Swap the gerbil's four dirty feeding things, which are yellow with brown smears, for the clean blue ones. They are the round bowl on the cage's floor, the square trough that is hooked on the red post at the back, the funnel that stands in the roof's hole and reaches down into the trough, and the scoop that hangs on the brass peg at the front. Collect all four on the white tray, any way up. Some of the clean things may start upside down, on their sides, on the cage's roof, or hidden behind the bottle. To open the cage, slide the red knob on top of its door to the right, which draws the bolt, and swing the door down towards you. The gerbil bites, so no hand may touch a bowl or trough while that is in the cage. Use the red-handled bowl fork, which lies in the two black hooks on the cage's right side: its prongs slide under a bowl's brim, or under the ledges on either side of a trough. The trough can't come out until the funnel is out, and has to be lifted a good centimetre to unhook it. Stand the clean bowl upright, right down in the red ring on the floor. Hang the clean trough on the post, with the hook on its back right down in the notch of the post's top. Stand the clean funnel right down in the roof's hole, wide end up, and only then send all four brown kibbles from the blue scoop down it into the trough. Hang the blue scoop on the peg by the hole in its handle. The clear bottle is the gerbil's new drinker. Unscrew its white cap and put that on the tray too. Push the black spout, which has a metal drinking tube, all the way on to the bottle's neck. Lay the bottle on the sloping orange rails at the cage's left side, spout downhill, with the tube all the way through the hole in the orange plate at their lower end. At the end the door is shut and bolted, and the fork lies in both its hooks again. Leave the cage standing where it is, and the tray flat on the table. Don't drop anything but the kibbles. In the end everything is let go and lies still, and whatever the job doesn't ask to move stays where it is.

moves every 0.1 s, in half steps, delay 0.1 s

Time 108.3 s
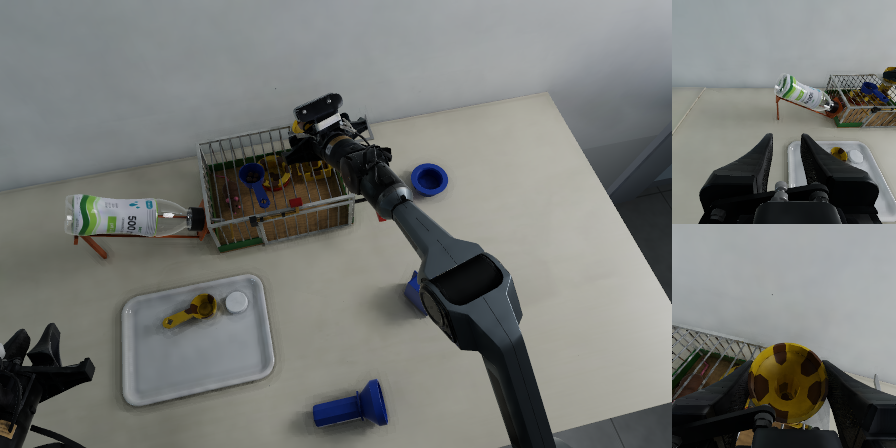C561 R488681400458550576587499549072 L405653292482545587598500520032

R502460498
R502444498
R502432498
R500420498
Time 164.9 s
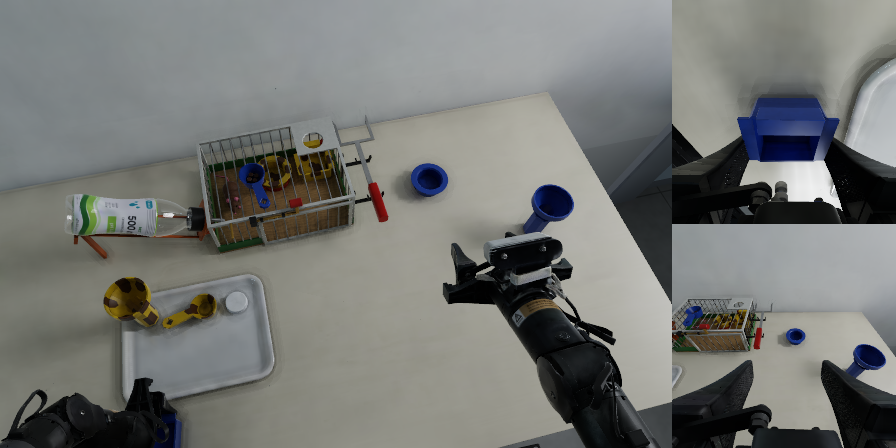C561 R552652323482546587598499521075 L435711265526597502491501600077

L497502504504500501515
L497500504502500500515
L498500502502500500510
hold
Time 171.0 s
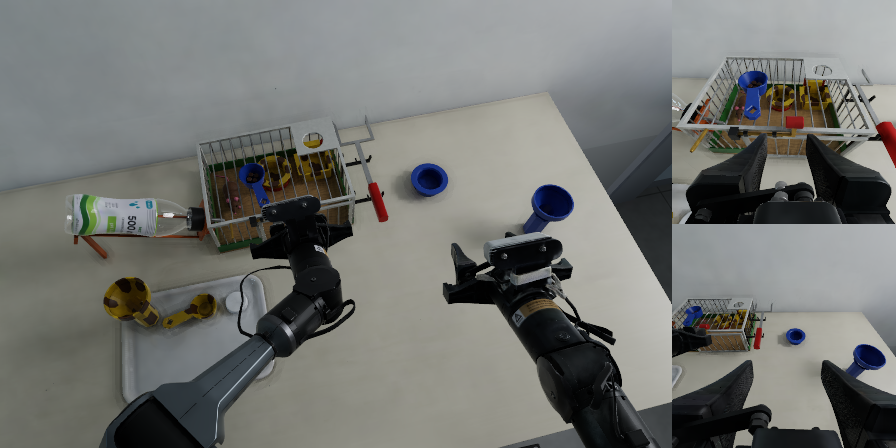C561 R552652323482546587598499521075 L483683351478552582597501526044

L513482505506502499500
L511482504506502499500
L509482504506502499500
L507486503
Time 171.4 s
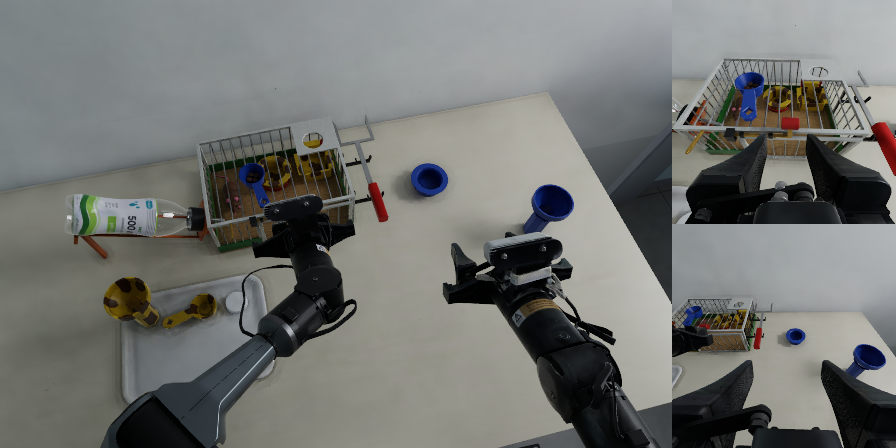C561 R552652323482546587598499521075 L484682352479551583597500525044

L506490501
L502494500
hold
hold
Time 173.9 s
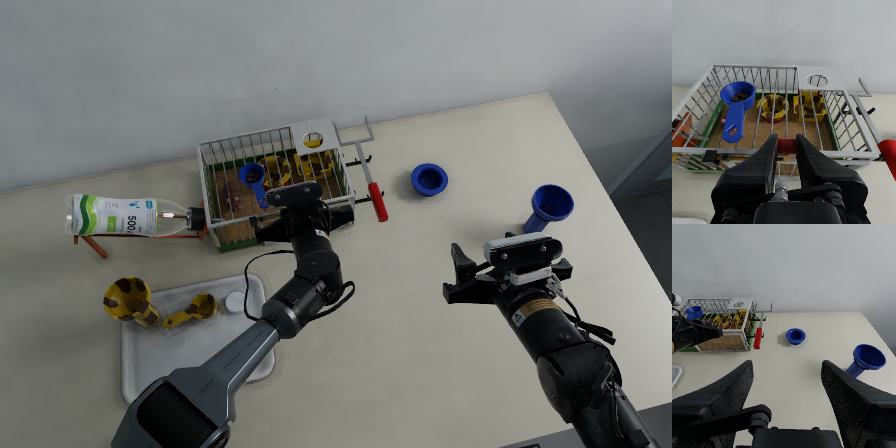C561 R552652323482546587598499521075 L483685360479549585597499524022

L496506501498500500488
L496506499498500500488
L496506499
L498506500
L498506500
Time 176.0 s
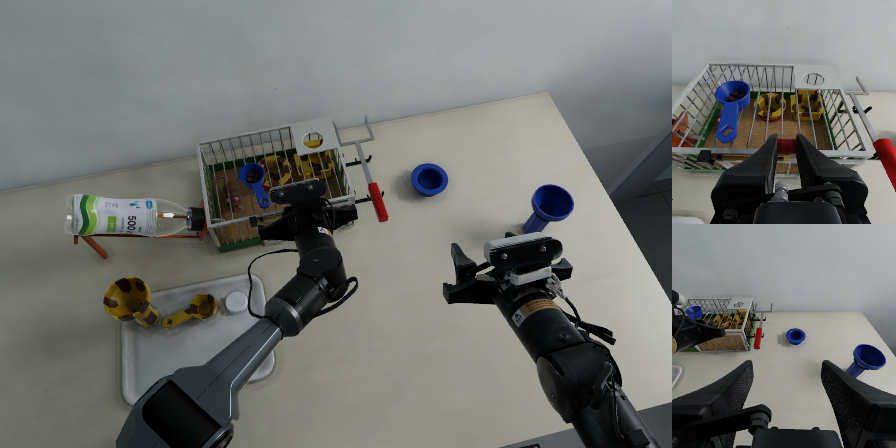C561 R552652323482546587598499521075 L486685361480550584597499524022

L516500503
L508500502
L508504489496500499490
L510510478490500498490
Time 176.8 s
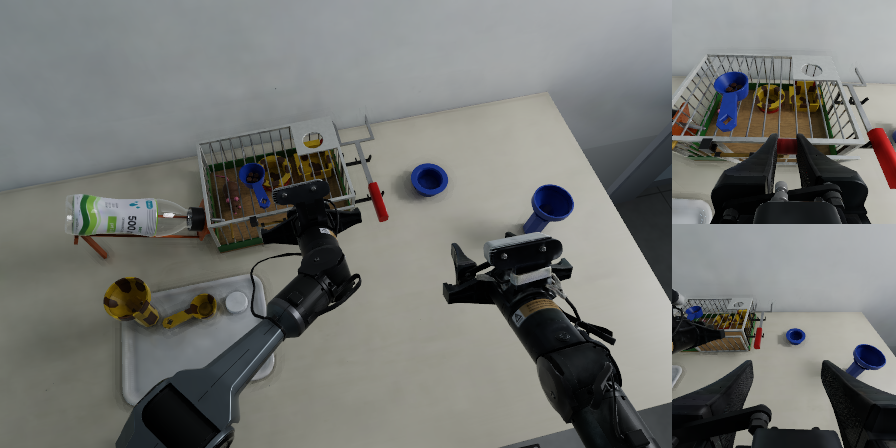C561 R552652323482546587598499521075 L487685357481557580597499524022

L534544417469500492490
L530540428474500495490
L532552427471502492490
L533564425469502492490
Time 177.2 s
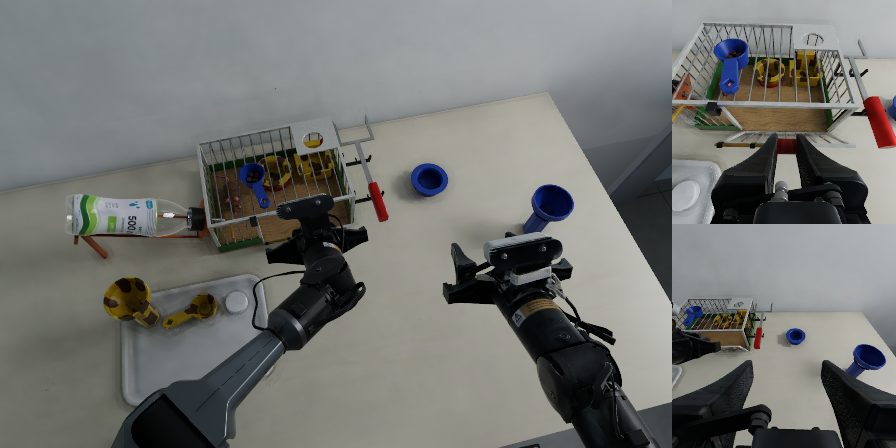C561 R552652323482546587598499521075 L490688346483567572597499524022

L527552444475502493490
L526560450475502493490
L522562457475502493490
L518548469482502497490
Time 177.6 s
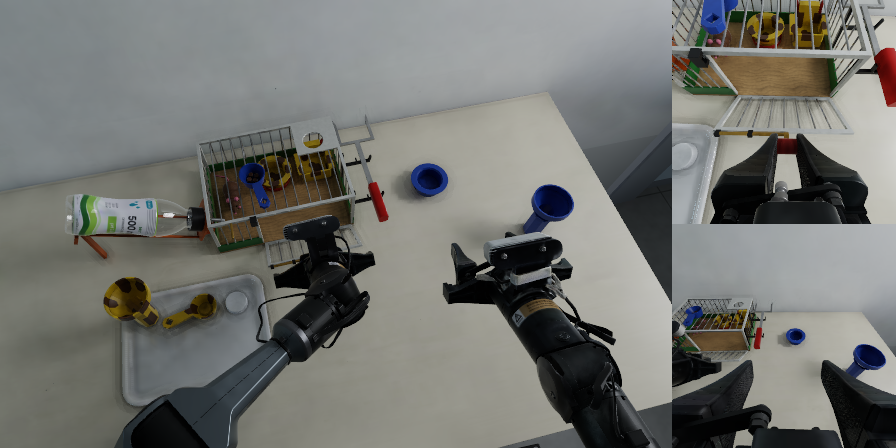C561 R552652323482546587598499521075 L493697336486579560597499524022

L515544476484502497490
L511536484486502497490
L510530488488502498490
L510520492490502498490
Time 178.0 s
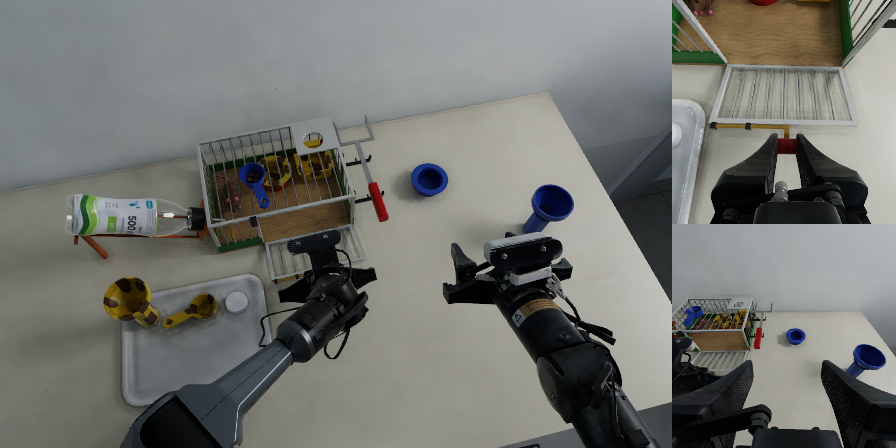C561 R552652323482546587598499521075 L495706331488585551597499524022

L509510496494502499490
L509504498496502499490
L509500498496502499490
L509500498496502499490
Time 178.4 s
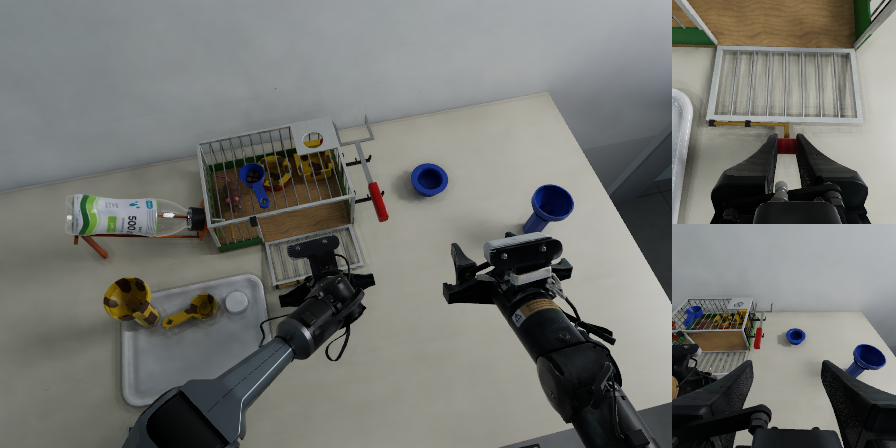C561 R552652323482546587598499521075 L495712330489588546597499524022

L509498498
L511496498498502500490
L510496500498500500490
L510494500
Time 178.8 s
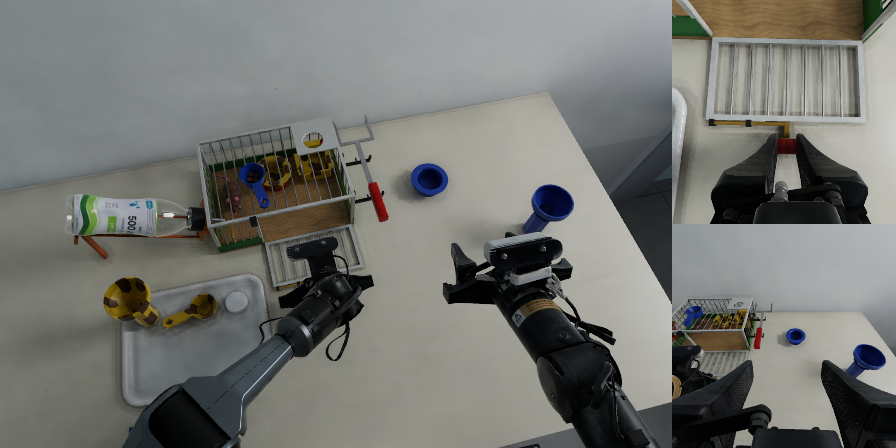C561 R552652323482546587598499521075 L494714330490589544597499524022

L510492500
L508492500500502500519
L508492500500502500519
L510492500502502500513
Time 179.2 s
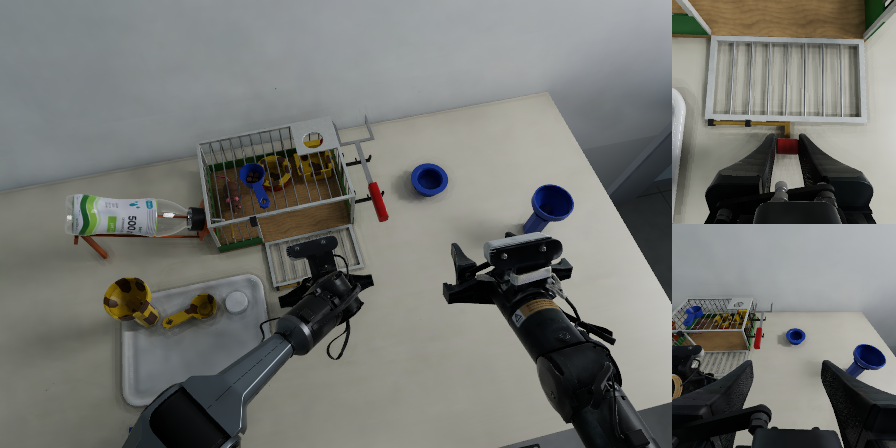C561 R552652323482546587598499521075 L494714330490590542597499525033

L515486499
L515484499
L511486498
L509488498
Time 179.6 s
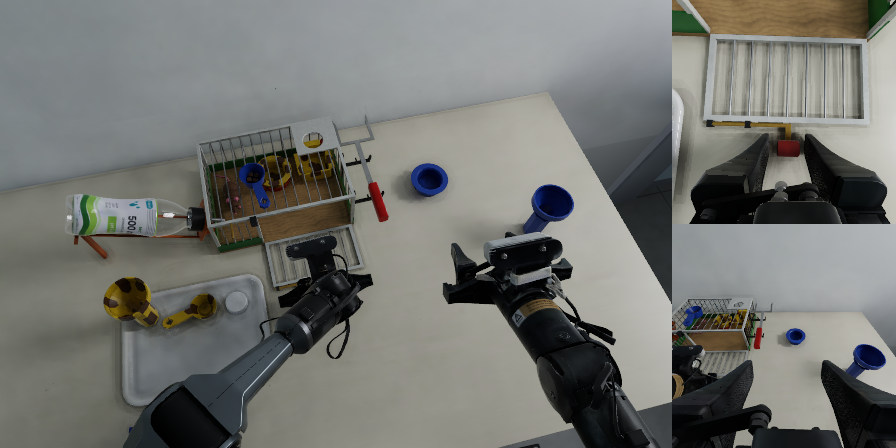C561 R552652323482546587598499521075 L494714330490590542597499525040

L504490499
L502490502
L500492502
L500494502
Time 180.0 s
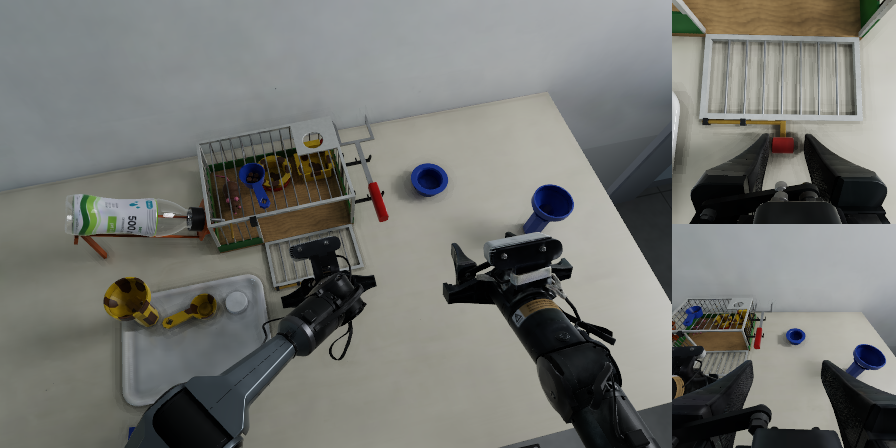C561 R552652323482546587598499521075 L496714330490590543597499524040

L498496502
L500496502
hold
hold
hold
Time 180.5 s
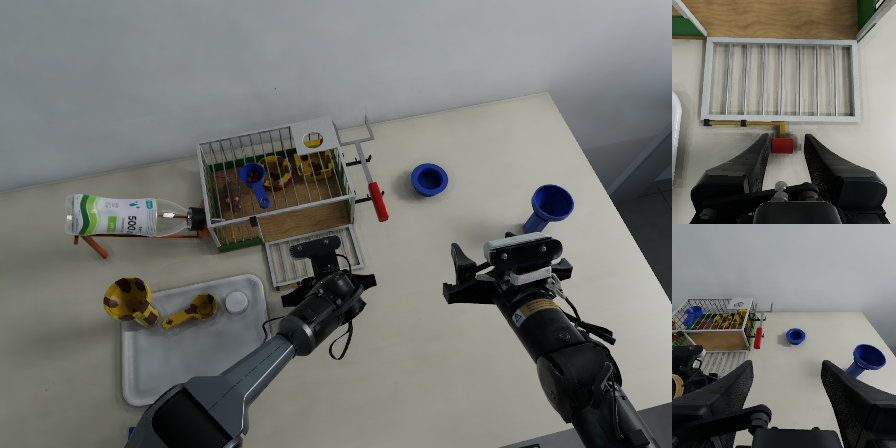C561 R552652323482546587598499521075 L496713330490590543597499524040

R490502508498498502500 L501488494
R482508519498496502500 L502478488
R464512538497492504492 L497458481
R449514553497490506492 L495444475
R447510553498490508500 L493448474
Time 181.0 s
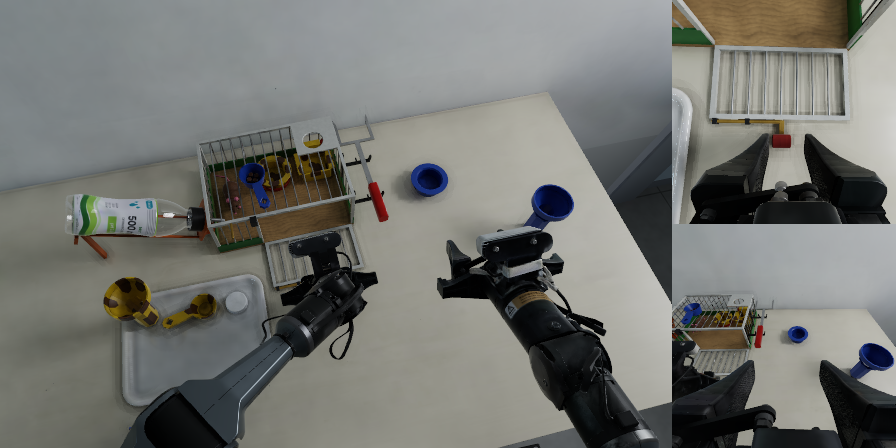C561 R550655327480549585597500522069 L496708329491589545597498524040

R447518555499492506493 L472450487498502498500
R447520555501492506493 L454454497499504496500
R444524559501494506500 L442454507499506494500
R460512541501496504500 L455470512501504494500
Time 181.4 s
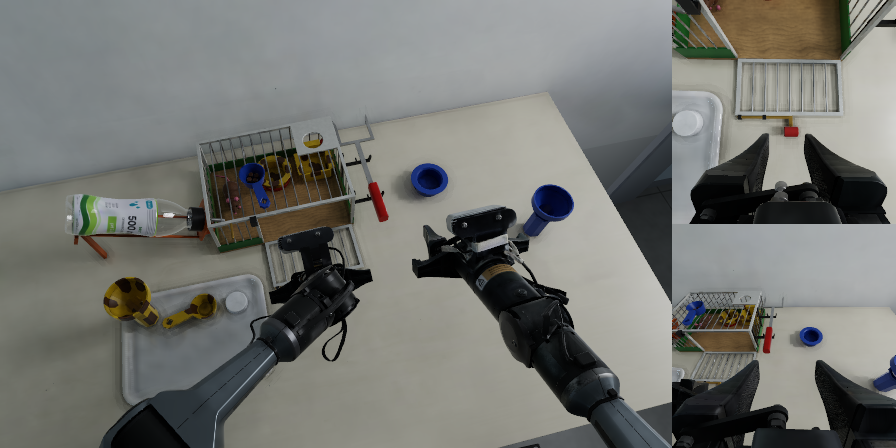C561 R542661336475552582596503527061 L492697327492589545597498523040

R462516540501498504493 L453470511503504494500
R459524543502498502493 L449468509503504493500
R451536552 L441460509503506493500
R464522538502500500500 L455472510503504493500
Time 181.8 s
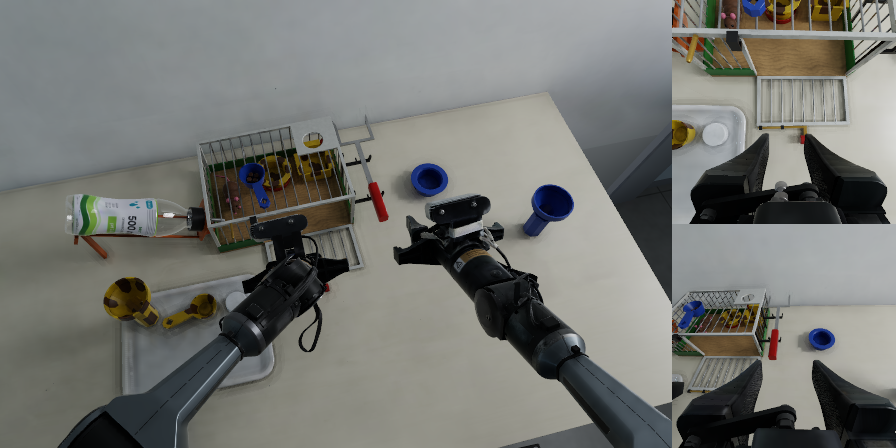C561 R536667343473553581596506528055 L483690329495588547598495520040

R467526534502500498493 L452472507505504493500
R464534538500502498493 L447470502505504493500
R457546543501502496500 L439462501507506493500
R468530530 L455472504505504495500
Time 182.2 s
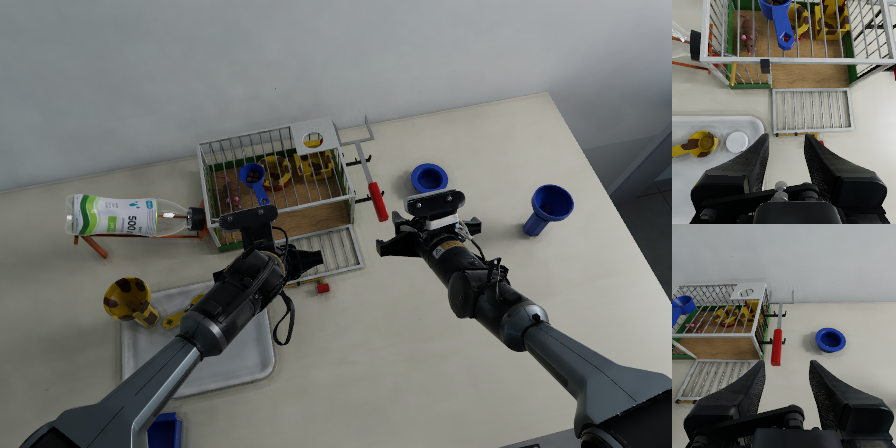C561 R530677350476555580596504527048 L472682330499586550598491518040

R472530527502502498494 L453472499507504495500
R472536527501502496494 L446472494507504495500
R470546531 L435466490509504494500
R475532522501500496500 L452474497507502495500
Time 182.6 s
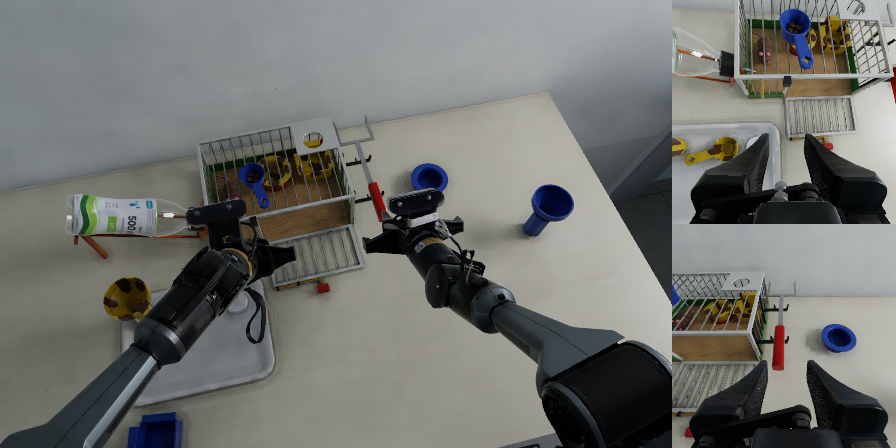C561 R528684354478556580597502525043 L464676329501585553598489516040

R481518515 L452474493509502496500
R484510511502500498500 L447474488511502496500
R484508511 L436468482513502496500
R484504509 L451476491511502496500
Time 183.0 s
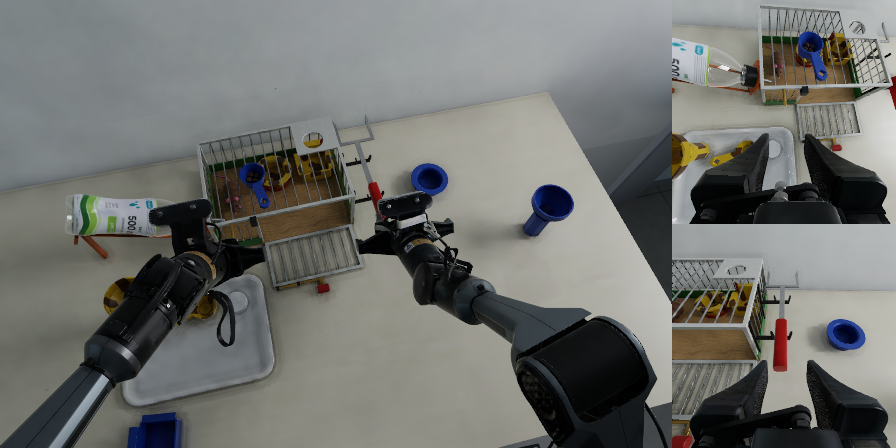C561 R526689356480557579597500524043 L455670327502582558598488514040

R487496506 L452478487511502496500
R489490504 L447478480513502498500
R489488504 L436472473515500499500
R489488504 L454480483511500498500
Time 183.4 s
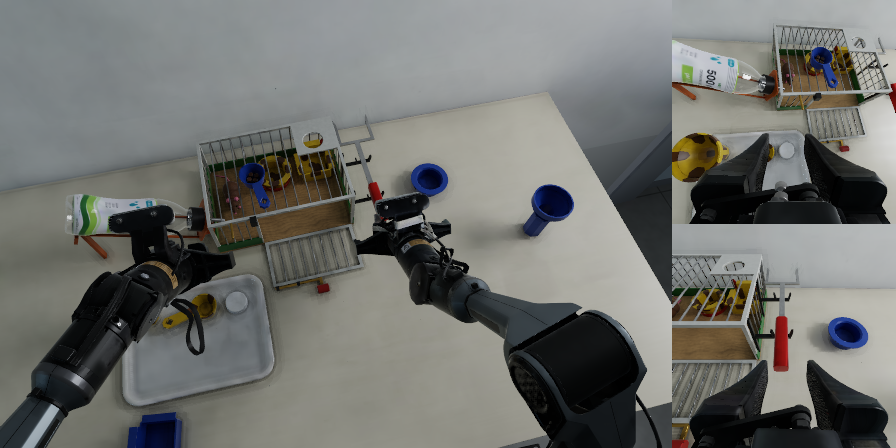C561 R525691356481558579597500524043 L445665324502578563598487512040

R489488502 L453480481513500498500
R491492502 L448480474515500499500
R496494501 L435478465516500501500
R498496502 L454484477512500500500
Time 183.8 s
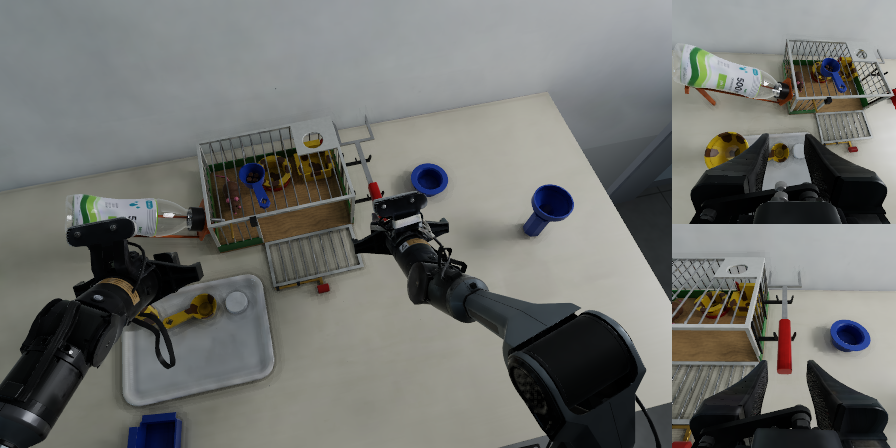C561 R524690357480557580597500525043 L436660319502573568599487511040

L456486473514498503500
L450486466518496503500
L439482458519496506500
L455486471516498503500
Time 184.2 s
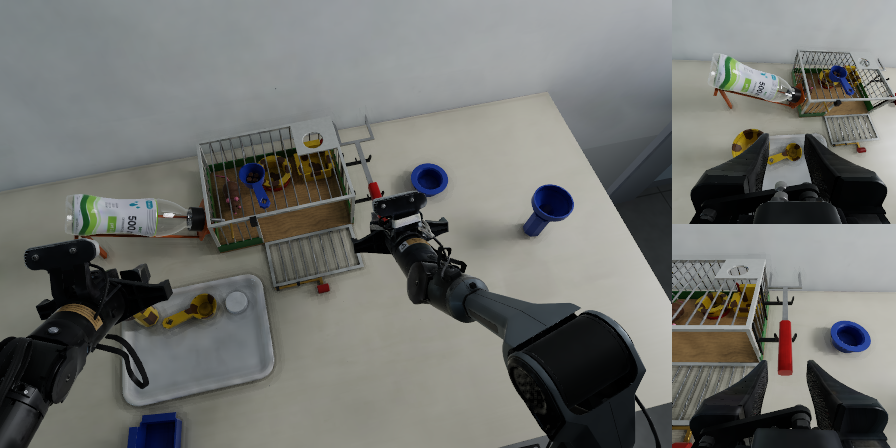C561 R524690357480557580597500525043 L427657313499567574599488512040

L457488467515498505500
L453490460517496507500
L442490450519494510500
L458494465515494505500
